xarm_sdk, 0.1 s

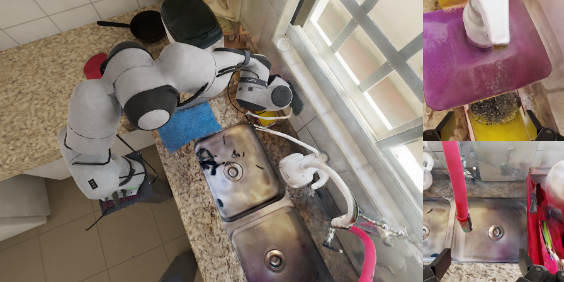R 355 -330 394, 49 2 -87, 1 -100 -2, 88. L 693 358 78, 20 38 -90, 96 -25 11, 88. Camera 296 9 978, 11 27 -95, 92 -39 0
right.set_servo_cartesian([354.6, -330.1, 394.3, -178.7, -29.5, -0.2])
right.set_gripper_position(847)
left.set_servo_cartesian([693.5, 357.9, 77.6, 173.0, -24.3, 78.3])
left.set_gripper_position(846)

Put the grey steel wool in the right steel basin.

left.set_servo_cartesian([701.4, 364.5, 64.8, 172.6, -24.8, 79.1])
left.set_gripper_position(848)
